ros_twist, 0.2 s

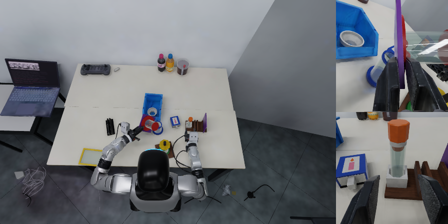R 346 -200 69, 98 2 -22, 2 -100 -1, 45. L 323 91 158, 71 -69 -17, -53 -67 52, 9. Camera -102 -35 1129, 48 -2 -88, 0 -100 2

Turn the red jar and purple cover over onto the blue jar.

right_twist: {linear: {x: 0.000, y: 0.000, z: 0.000}, angular: {x: 0.00, y: 0.00, z: 0.00}}
right_gripper: {position: 0.046}
left_twist: {linear: {x: 0.024, y: -0.023, z: -0.013}, angular: {x: -0.52, y: 0.46, z: -0.06}}
left_gripper: {position: 0.000}
